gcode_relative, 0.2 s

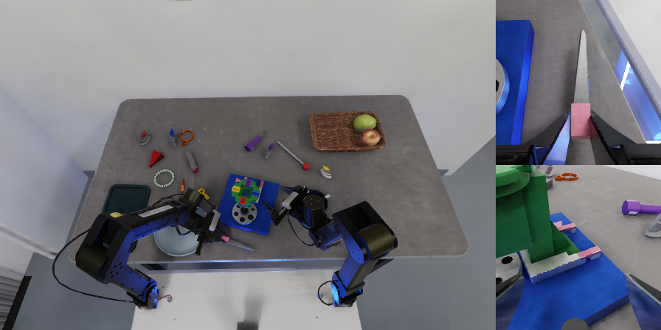R 322 -109 67, 67 67 -33, 71 -71 1, 84. L 178 69 45, -20 -69 -70, -96 27 1, 15. Camera -121 -34 986, 53 2 -85, -1 -100 -3

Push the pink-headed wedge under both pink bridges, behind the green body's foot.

T1 G91 G1 X0.0 Y0.0 Z0.0 A0.0 B0.0 C0.0 S84.9
T2 G91 G1 X-0.3 Y-0.1 Z7.8 A0.1 B0.1 C0.0 S0.0
